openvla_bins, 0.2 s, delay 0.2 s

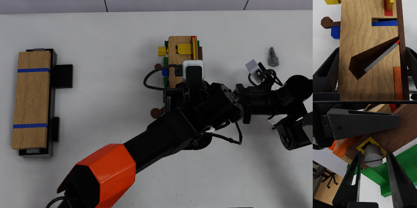R 128 -2 830, -100 0 -1, -1 -50 87, 32. L 70 -46 821, -1 -53 85, 100 -1 1, 80. Camera 913, 0 -30 -95

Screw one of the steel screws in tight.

128 128 128 126 127 128 0 128 128 128 128 128 128 107
